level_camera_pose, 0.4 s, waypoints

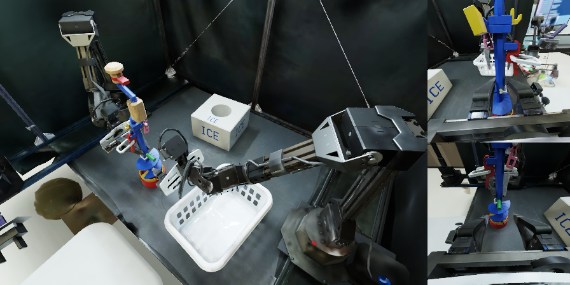R -157 501 382, -73 35 59, 62 -1 78, 57. L -223 492 431, 80 6 -59, -59 -1 -81, 18. Camera 654, 0 73 68, 100 0 0
R461625345427535559562499578057 L444623358580506441441499419018

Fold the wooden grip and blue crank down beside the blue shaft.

R461625346427536558562499579058 L444623358580507441441499419000
